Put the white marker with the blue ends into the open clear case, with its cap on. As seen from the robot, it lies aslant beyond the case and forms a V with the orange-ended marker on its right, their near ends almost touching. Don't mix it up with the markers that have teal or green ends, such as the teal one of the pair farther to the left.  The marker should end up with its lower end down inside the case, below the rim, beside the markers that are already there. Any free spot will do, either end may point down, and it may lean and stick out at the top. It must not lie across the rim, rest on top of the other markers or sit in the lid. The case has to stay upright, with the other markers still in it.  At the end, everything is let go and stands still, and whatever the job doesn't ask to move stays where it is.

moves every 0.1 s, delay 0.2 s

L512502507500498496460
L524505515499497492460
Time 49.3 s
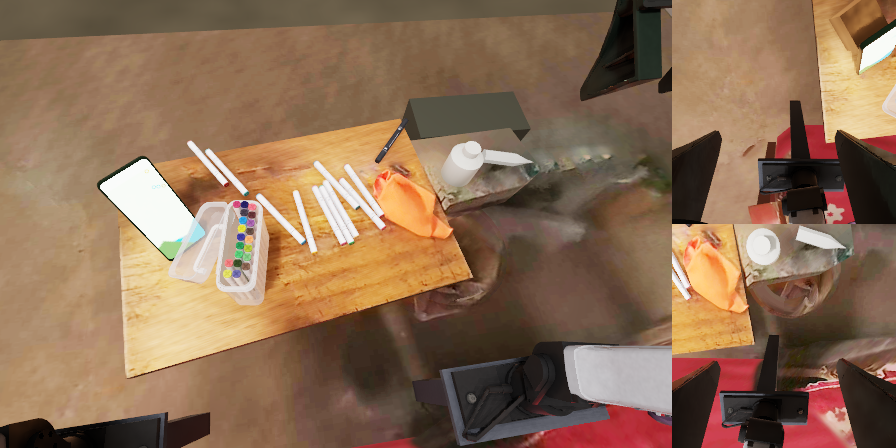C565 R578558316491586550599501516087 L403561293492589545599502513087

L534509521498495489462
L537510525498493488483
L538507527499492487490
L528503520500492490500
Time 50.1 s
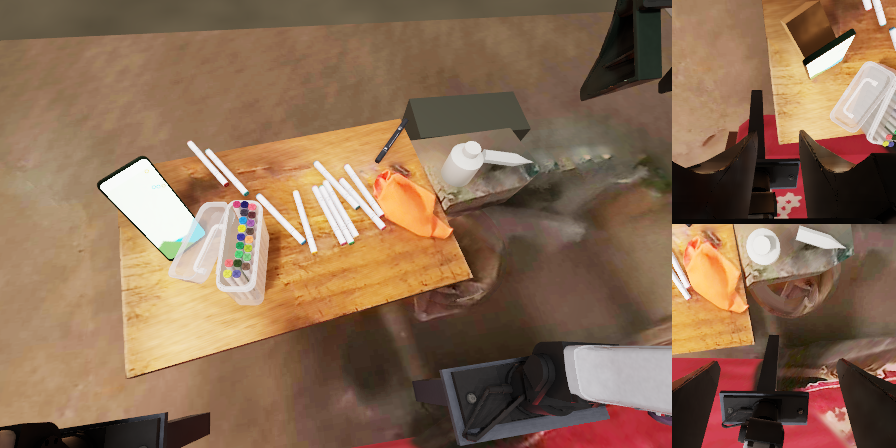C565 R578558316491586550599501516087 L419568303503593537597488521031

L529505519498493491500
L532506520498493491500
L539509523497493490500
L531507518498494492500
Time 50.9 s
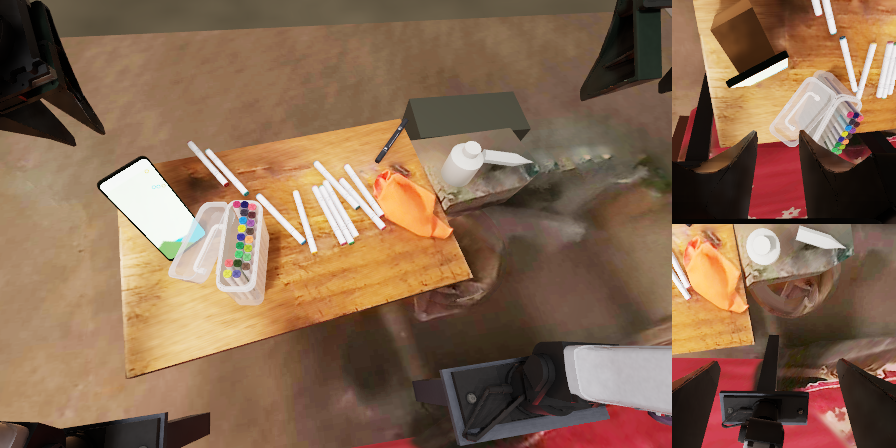C565 R578558316491586550599501516087 L437578314512595528592479534031

L530512514496493494500
L531512515496492494500
L536517516494492494500
L529514514495493495500
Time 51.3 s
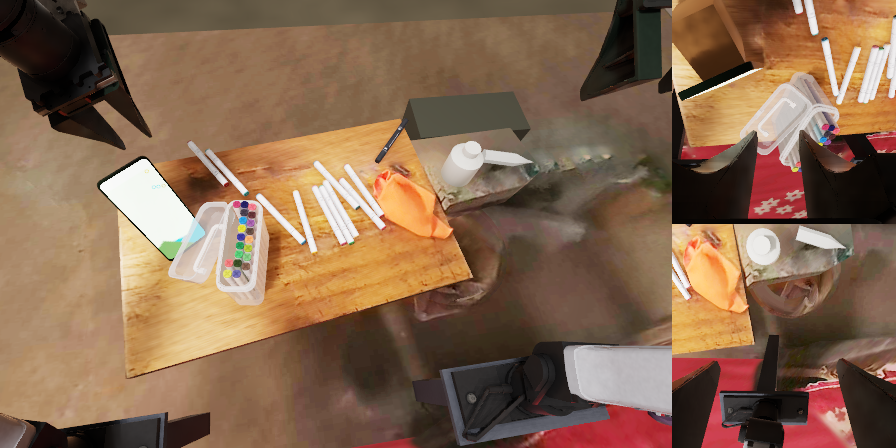C565 R578558316491586550599501516087 L446584317515597521589478541031

L528516512495493495500
L530517512495492496500
L535522513494492496500
L529517510495494496500
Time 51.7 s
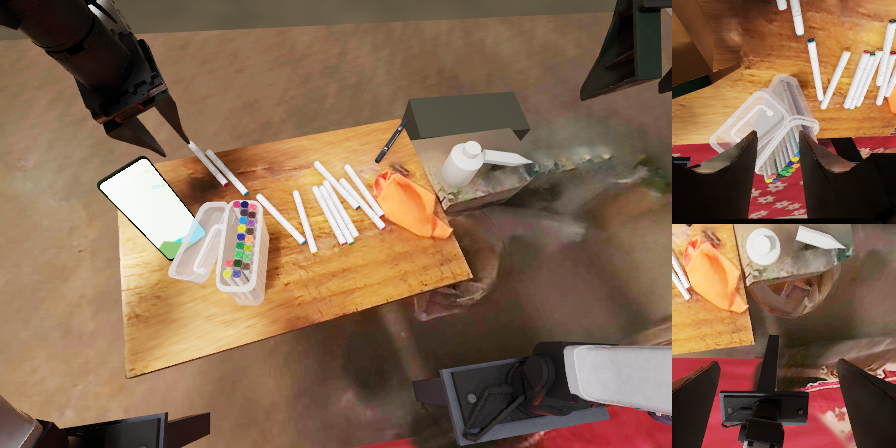C565 R578558316491586550599501516087 L453591320516598514586479547031

L526520509494493497500
L526521509494492497500
L530528510492492497500
L525522507493493497500
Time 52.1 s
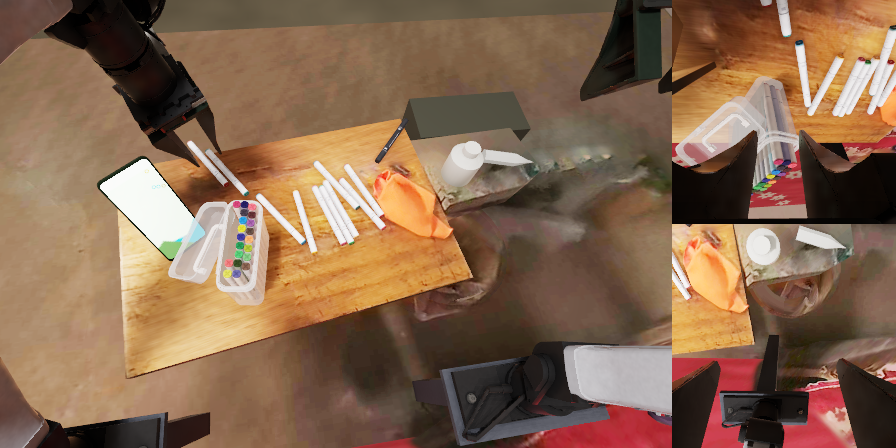C565 R578558316491586550599501516087 L461600322516598507583483553031

L523524506493493498500
L522522506494493499500
L521522506495493499500
L519523504494494499500
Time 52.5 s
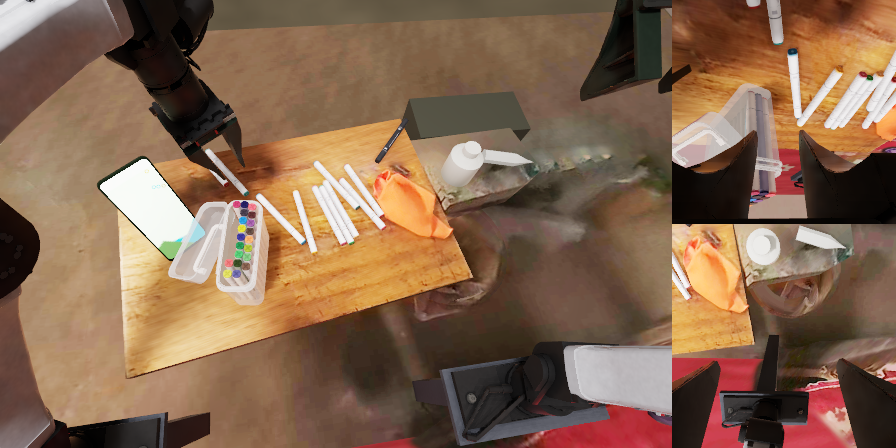C565 R578558316491586550599501516087 L468610323516599497579489561031

L516519503495494499500
L513516503496495499500
L512512503497496499500
L511510503498497499500
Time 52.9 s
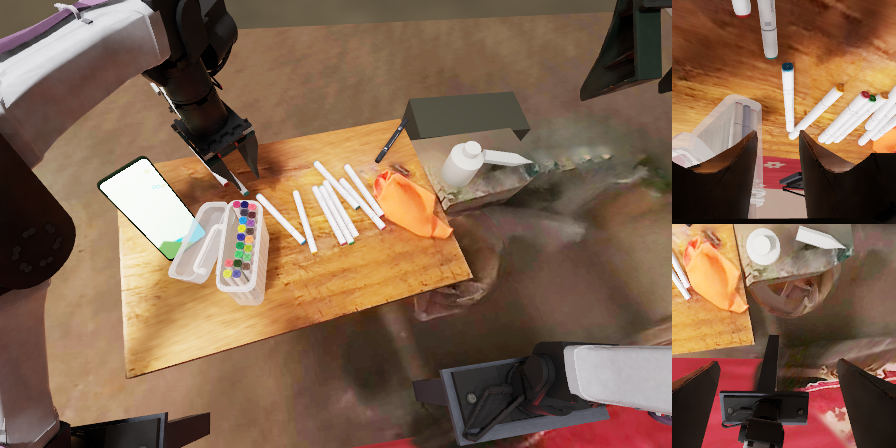C565 R578558316491586550599501516087 L472618323514599491575495565031

L510509504498497499500
L510508504499498499500
L510507504499498498500
L509505503
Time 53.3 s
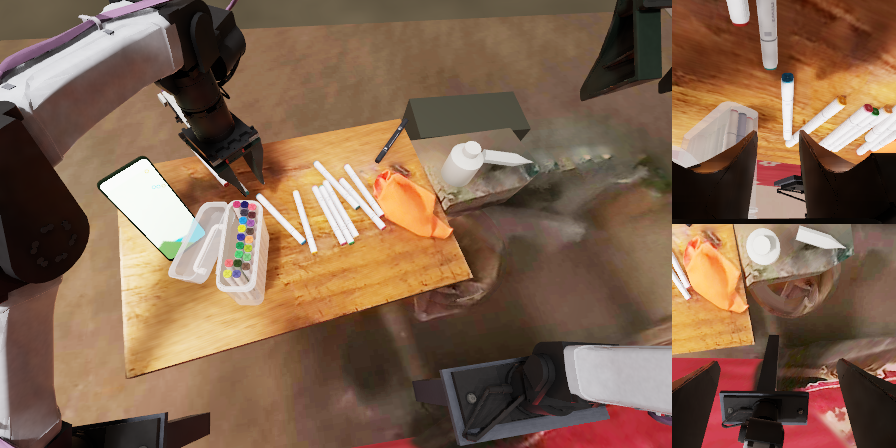C565 R578558316491586550599501516087 L473622322514598487574499568031

L508505503499498498500
L508507502
L507507501
L507505501
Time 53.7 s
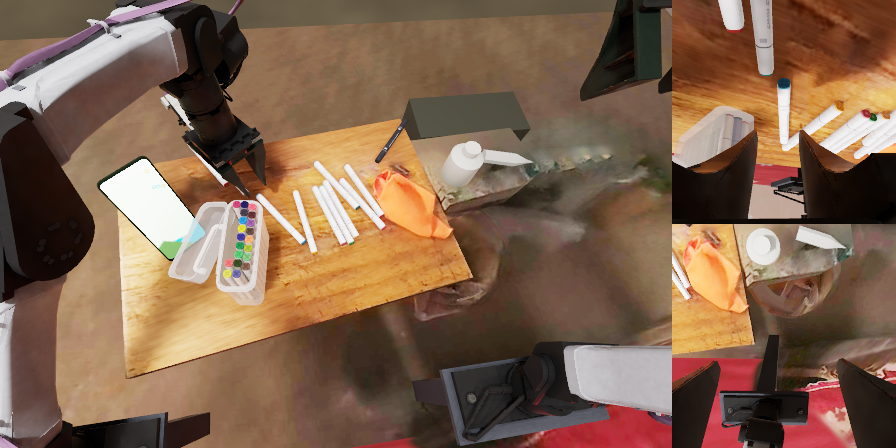C565 R578558316491586550599501516087 L473624323514598487573499568031

L506503500
L506503500
L506503500
L506503500
L506503500
L506503500
L505502500
L504501501
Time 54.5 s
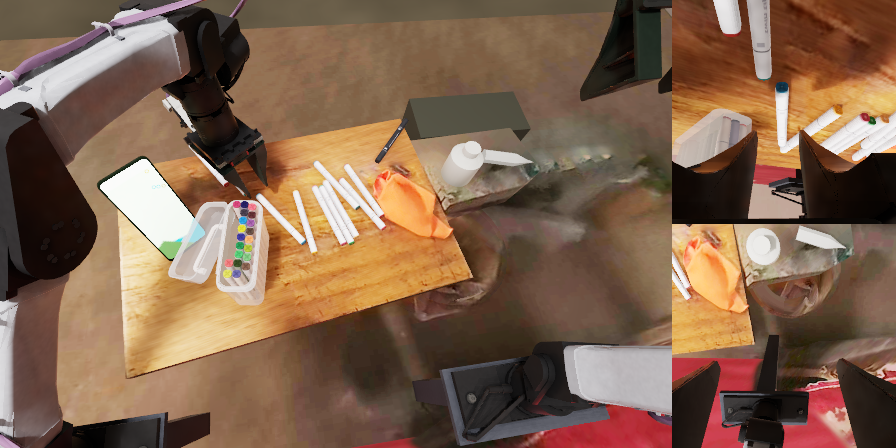C565 R578558316491586550599501516087 L474625323514598487572499569031

L502499502
L501499502
L501499502
L501499502
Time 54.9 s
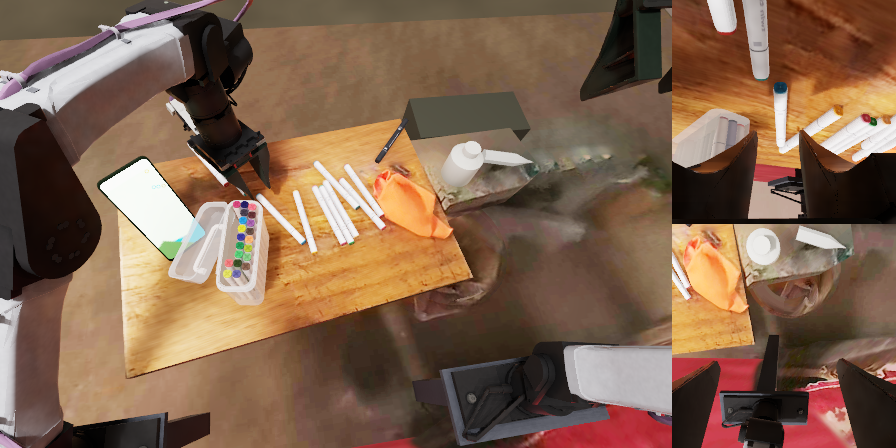C565 R578558316491586550599501516087 L475626323515598485572499569031

L501499502
L501499502
L501499502
L501498502
L501498502
L501498502
L501498502
L501498502
L501498502
L501498501
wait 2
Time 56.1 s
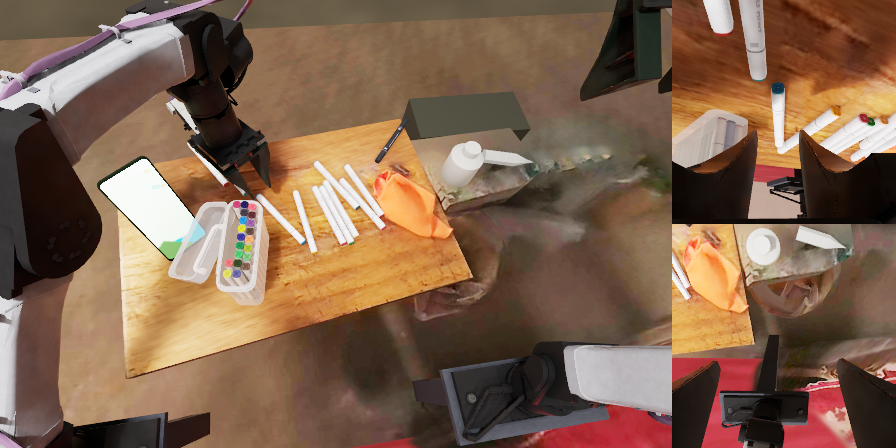C565 R578558316491586550599501516087 L475626323515598486572499569031

hold
L501502499499501501500
L503504498499502501500
L503507497499503501500
L503508495498504501500
L502508496498504501500
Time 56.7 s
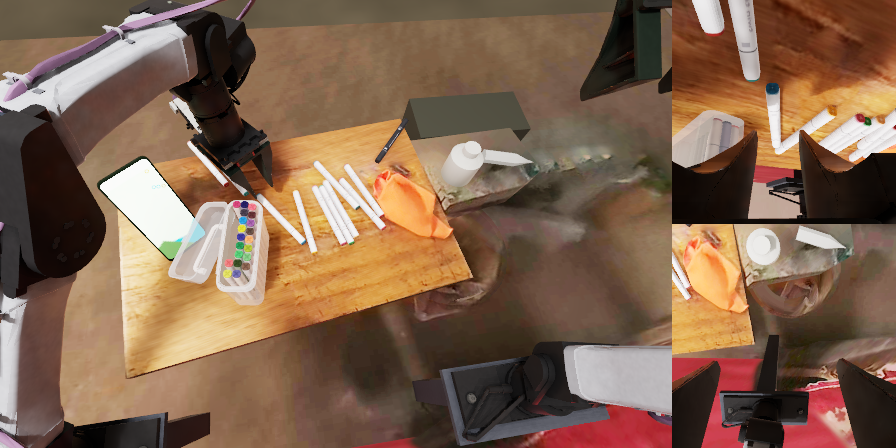C565 R578558316491586550599501516087 L476626323515598486573498569031

L501508496498504501500
L500508496498504501500
L498508496498503501500
L498507496498502501500
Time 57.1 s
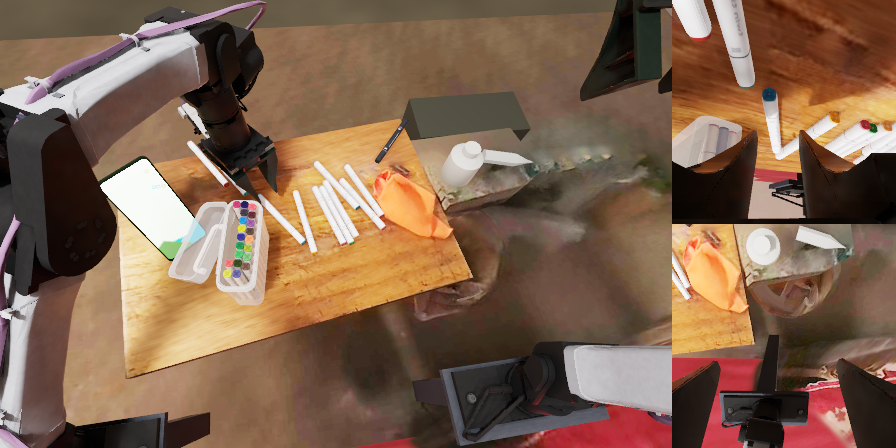C565 R578558316491586550599501516087 L478629322514598484574500567031

L497508496497502501500
L497510496497502501500
L497509496497502501500
L497508496497502501500
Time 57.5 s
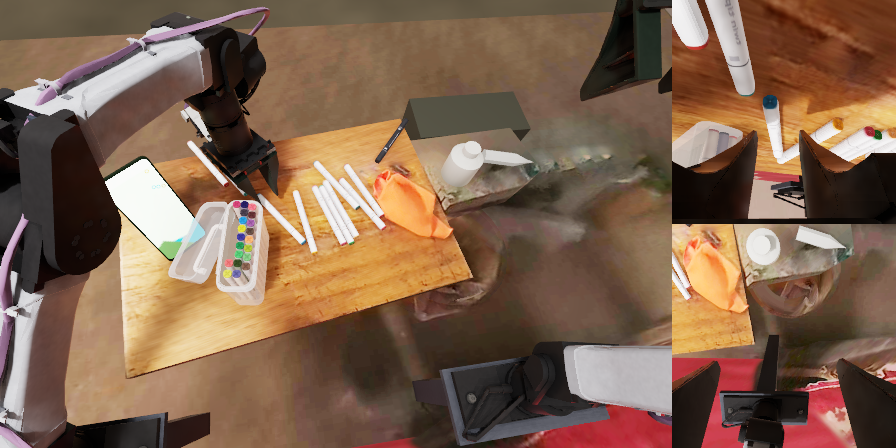C565 R578558316491586550599501516087 L478631322514597482574502567031

L497508496498502501500
L497507496498502501500
L497507496497502501500
L497509495497502501500
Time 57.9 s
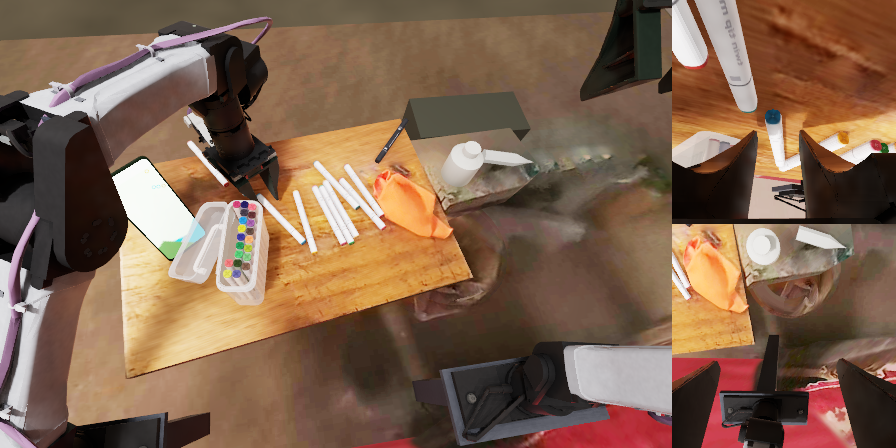C565 R578558316491586550599501516087 L477633321513597480574504567031

L497509495497502501500
L497507495497502501500
L496509494497502501500
L500500500500500500500
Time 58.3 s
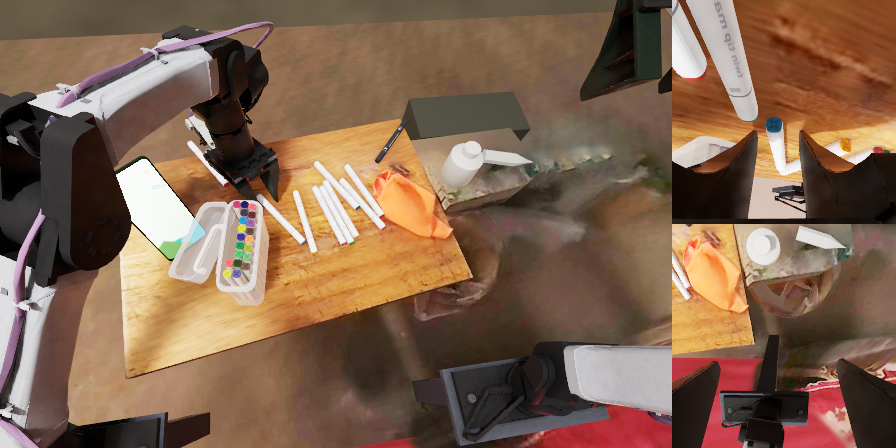C565 R578558316491586550599501516087 L477635321513597479574505567031

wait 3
L500500500500500500495
L500500500500500500495
L500500500500500500492
L500500500500500500492
L500500500500500500492
L500500500500500500492
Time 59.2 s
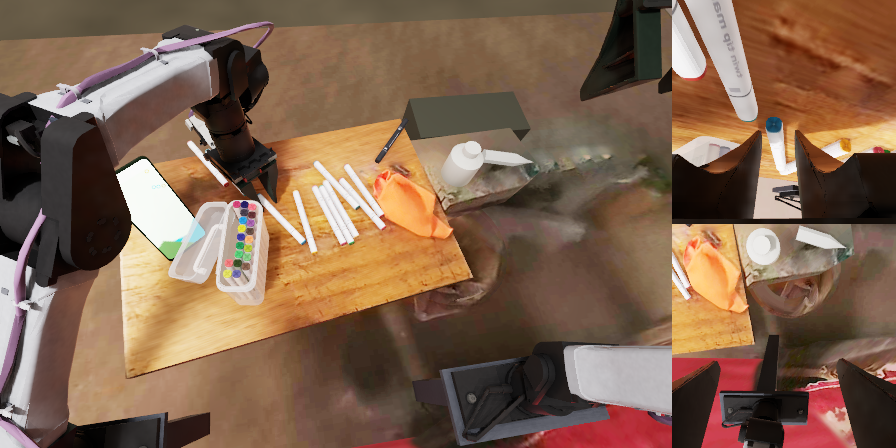C565 R578558316491586550599501516087 L477635321513597479574505567023

L500500500500500500492
L500500500500500500493
L500500500500500500495
L500500500500500500495
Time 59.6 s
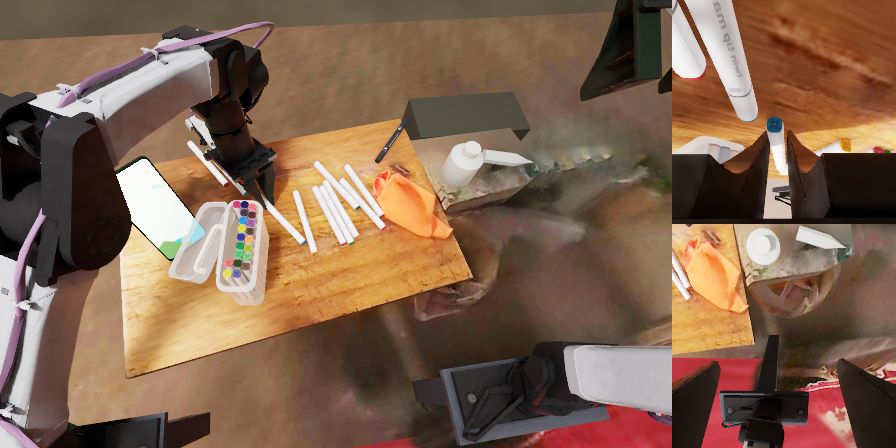C565 R578558316491586550599501516087 L477635321513597479574505567012

L500500500500500500495
L500500500500500500495
L500500500500500500506
hold
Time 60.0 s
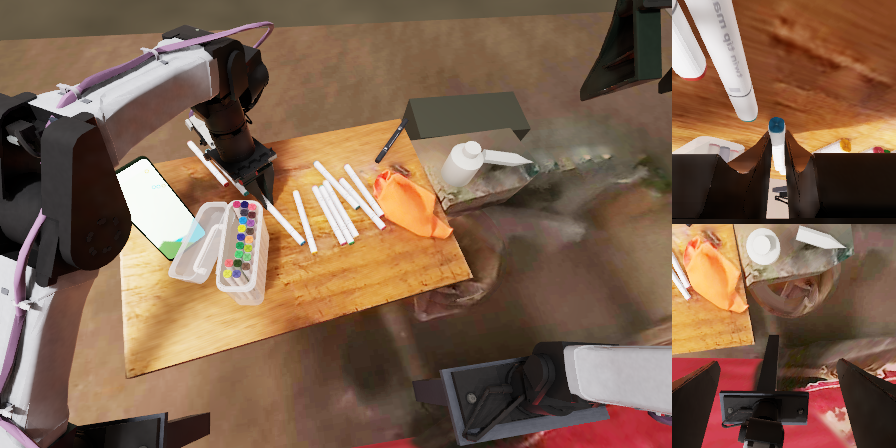C565 R578558316491586550599501516087 L477635321513597479574505567009

hold
hold
L500493500500500500490
L500486500
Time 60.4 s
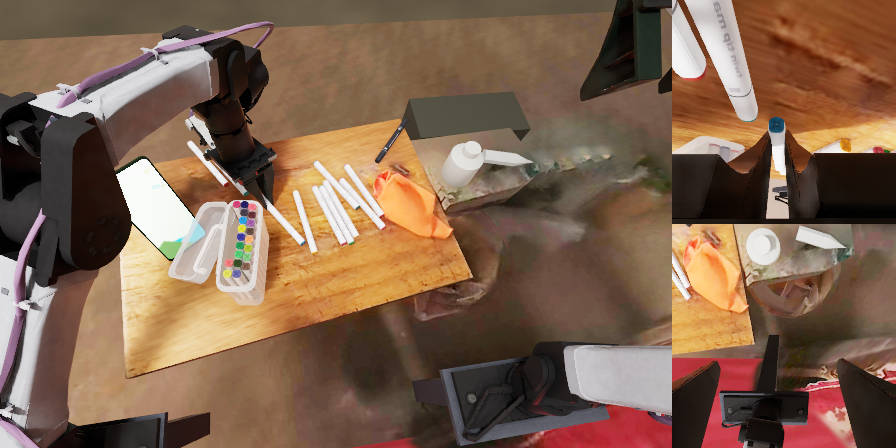C565 R578558316491586550599501516087 L477635321513597479574505567009

L500469500504500496492
L500457501507501492492
L500441500513502487492
L500426501518502482492
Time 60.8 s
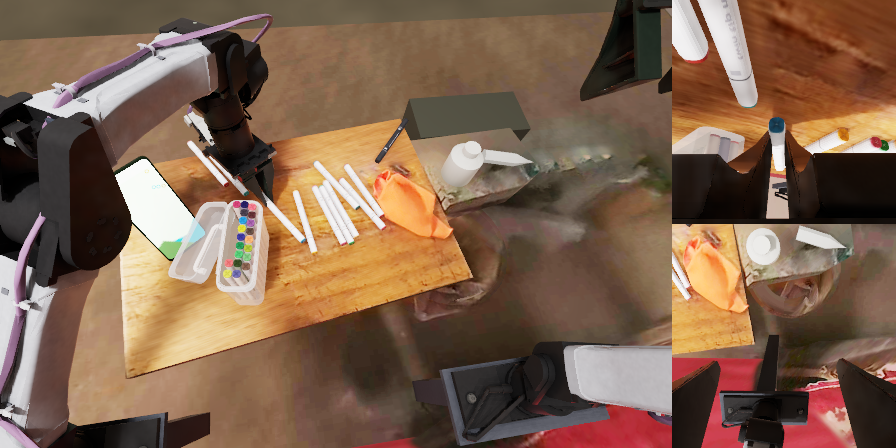C565 R578558316491586550599501516087 L478632321513597479574504567009

L499424499520504480492
L495430497520505481492
L493442493518506482492
L494449489518507483492
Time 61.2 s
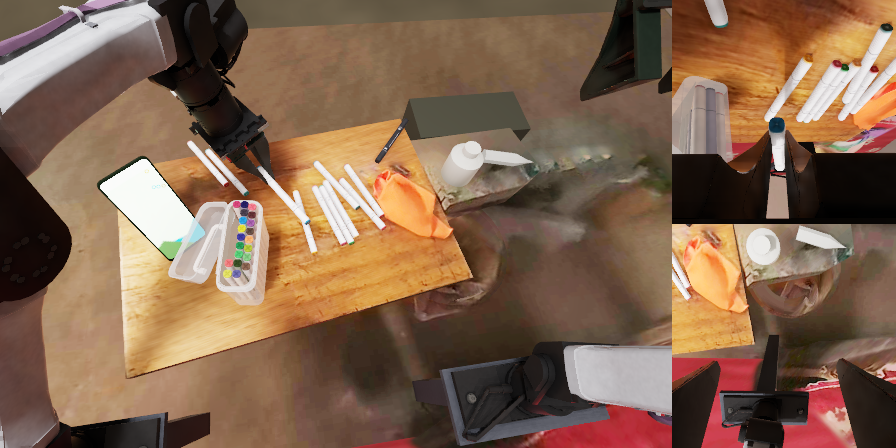C565 R578558316491586550599501516087 L480612323530595497574479563009

L494453486518509484492
L493454484519510485492
L492457482520511486492
L492461481521512487492
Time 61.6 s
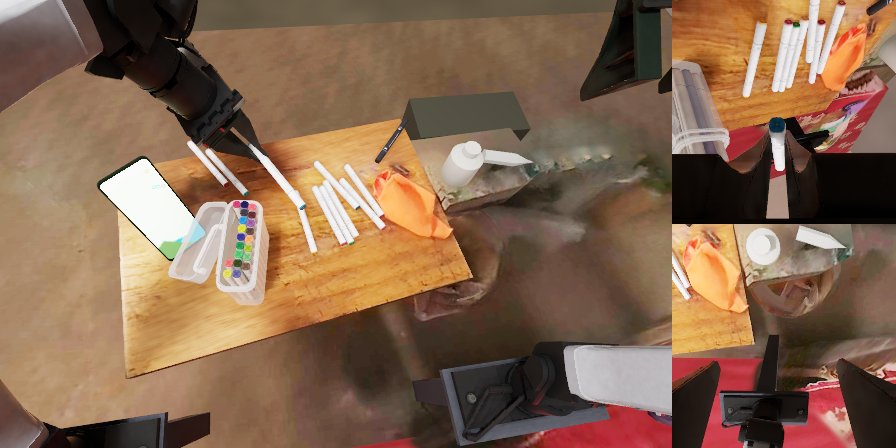C565 R578558316491586550599501516087 L480600322544589512572457554009

L492466479521512488492
L492469478522513489492
L491473476522514490492
L491476476522514491492
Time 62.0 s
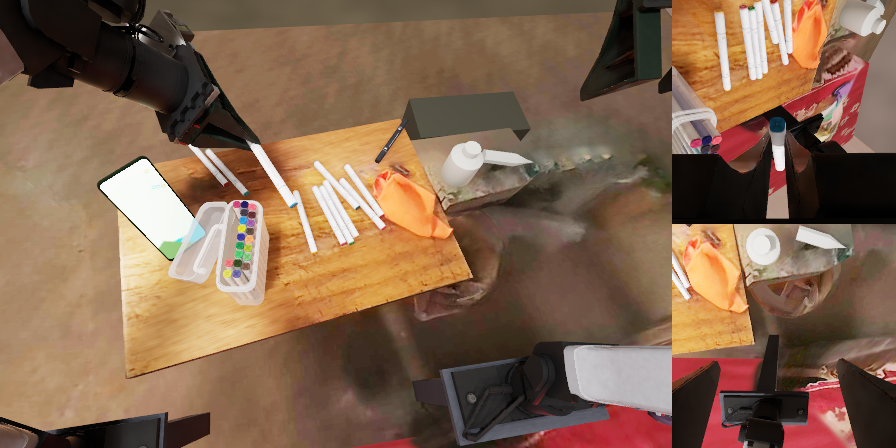C565 R578558316492586550599501516087 L480588319558577526569436534009

L491479475522515492492
L492481475523515493492
L492483475524515494492
L492485475524515495492
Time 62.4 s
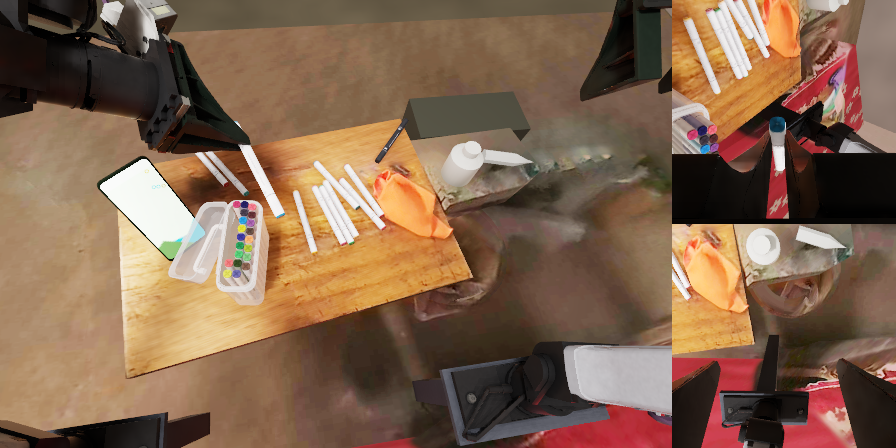C565 R578558316492586550599501516087 L478581314569564534565424510009

L491487476524516496492
L491490477524516496492
L492492478525516497492
L493493477525516498492
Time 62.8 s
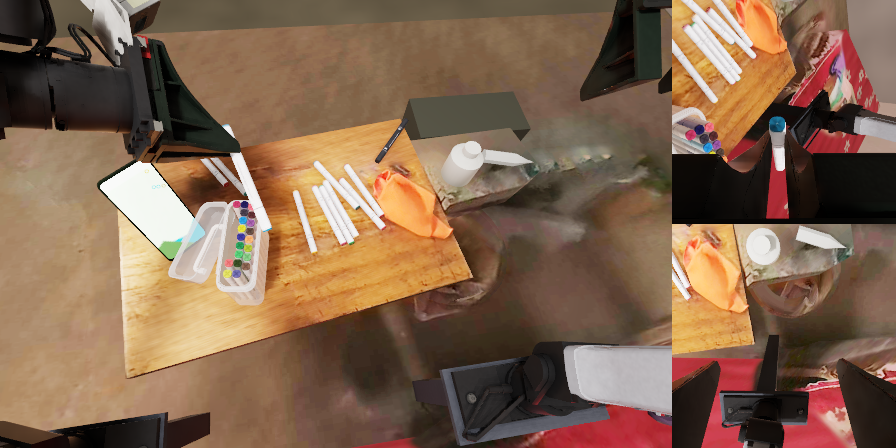C565 R578558316492586550599501516087 L477576308579549538558422479009

L493493477525516499492
L493493479526515499492
L493494480527515500492
L493496481526515500492
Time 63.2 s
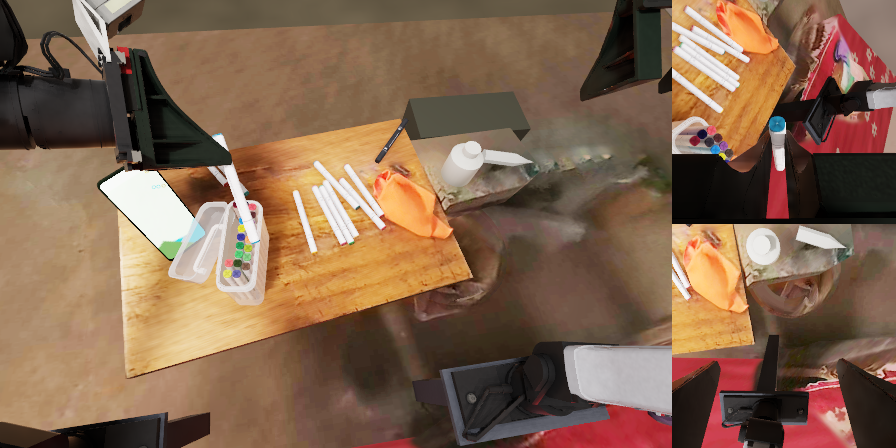C565 R578558316492586550599501516087 L476574304586538535551428452009

L493497482527515501492
L493498483527515501492
L494499484528515502492
L494498485529515502492
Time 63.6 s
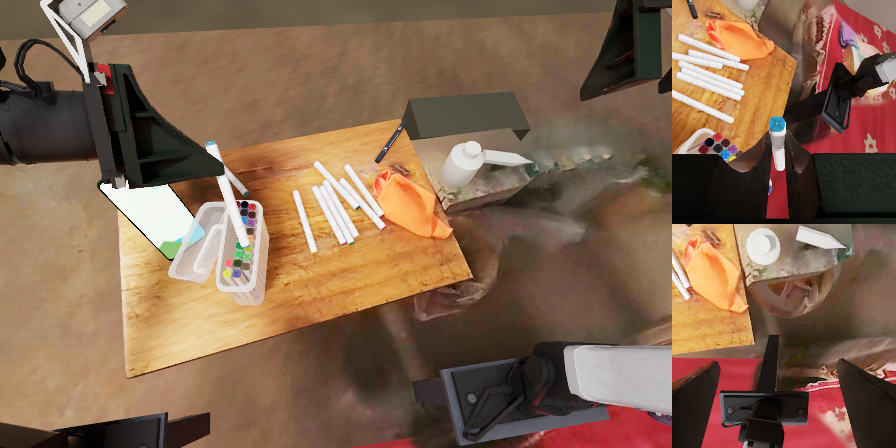C565 R578558316492586550599501516087 L476572300590530531543443430009

L494498487529515502492
L494499488529515502492
L494500489529514503492
L495500489530514503492
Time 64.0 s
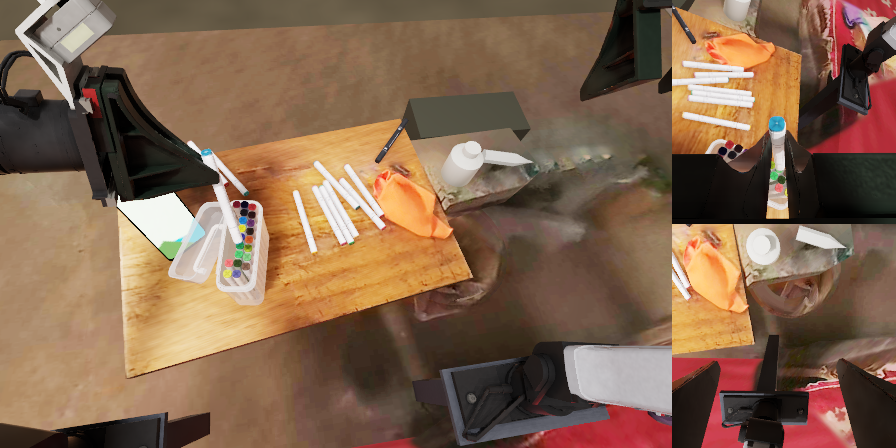C565 R578558316492586550599501516087 L475572297594524524532463413009

L495499492528512502492
L495497493525511502492
L495497494520508501492
L496494497517506501492
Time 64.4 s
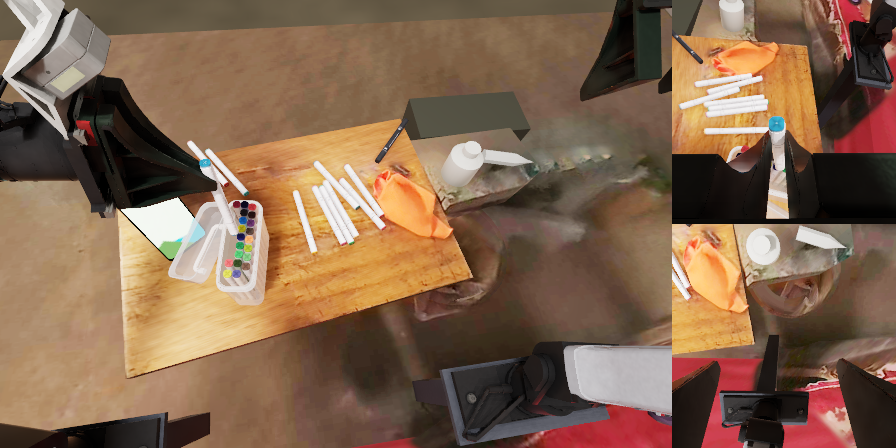C565 R578558316492586550599501516087 L475573295596523517521485403009

L496493499513504500492
L496492499510502499492
L497491500508501499492
L497491499506501499492
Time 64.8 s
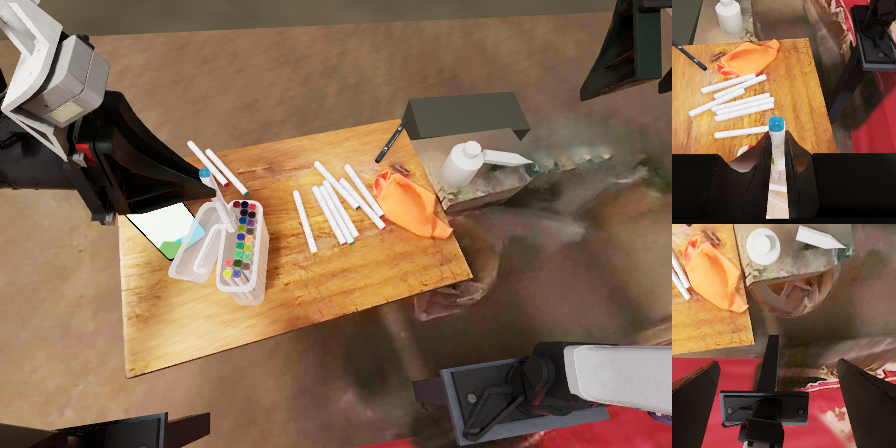C565 R578558316492586550599501516087 L474574294596523514515495401009

L496492499505501499492
L497492499505501499492
L497491499505500498492
L497491499504500498492
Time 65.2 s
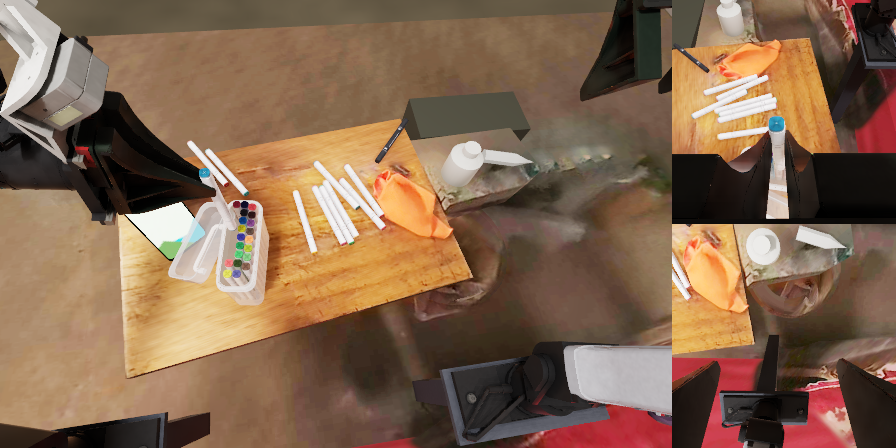C565 R578558316492586550599501516087 L474574294596523513514498401009

L497492499503500499492
L496493498
L496493498503500499492
L497492499504500498492
